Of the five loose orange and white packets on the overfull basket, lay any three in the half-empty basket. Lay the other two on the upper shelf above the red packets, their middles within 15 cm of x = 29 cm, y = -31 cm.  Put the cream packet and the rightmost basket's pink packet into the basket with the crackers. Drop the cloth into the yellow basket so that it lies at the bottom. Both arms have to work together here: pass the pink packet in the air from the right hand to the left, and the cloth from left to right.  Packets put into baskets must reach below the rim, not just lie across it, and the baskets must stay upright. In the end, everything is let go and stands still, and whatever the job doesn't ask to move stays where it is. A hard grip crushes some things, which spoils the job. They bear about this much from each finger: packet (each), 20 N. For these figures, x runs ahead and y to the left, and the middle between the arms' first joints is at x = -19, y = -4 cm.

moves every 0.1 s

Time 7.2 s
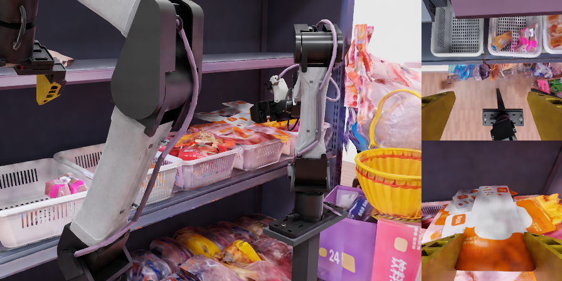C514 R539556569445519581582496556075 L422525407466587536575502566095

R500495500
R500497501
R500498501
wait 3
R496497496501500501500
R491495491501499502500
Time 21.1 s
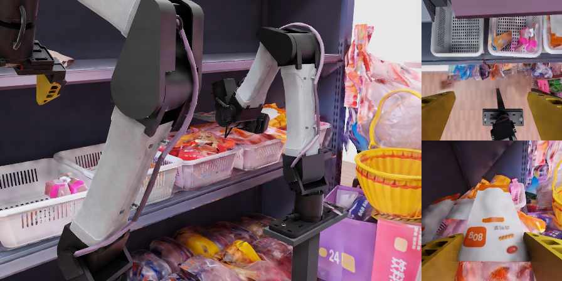C514 R533561568547519586586513450075 L422525407466587536575502566095

R509485479501494494500
R508483483502494496500
R502482493504496499500
R500485497504497500500
R497487501504498501500
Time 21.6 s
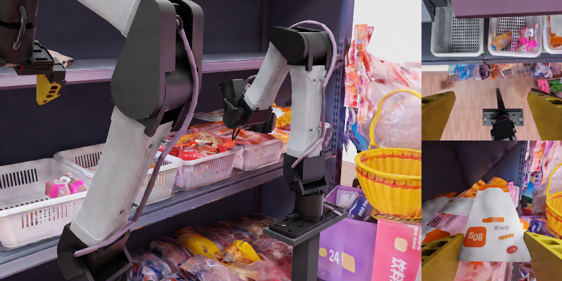C514 R537560562545518588588508453075 L422525407466587536575502566095

R497488501504498501500
R497488501504498501500
R497488501504498501500
R498490500503498501500
R498492500502499501500
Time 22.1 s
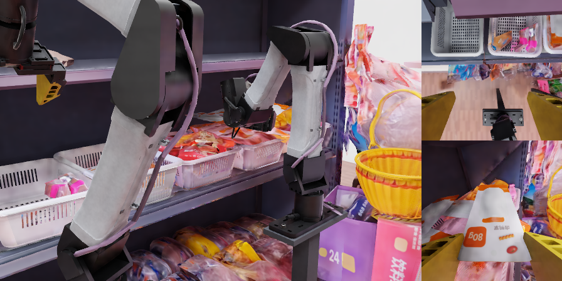C514 R536558562544516589589509455075 L422525407466587536575502566095

R499495500
hold
hold
hold
R505501494498501499500
R510501487497502497500
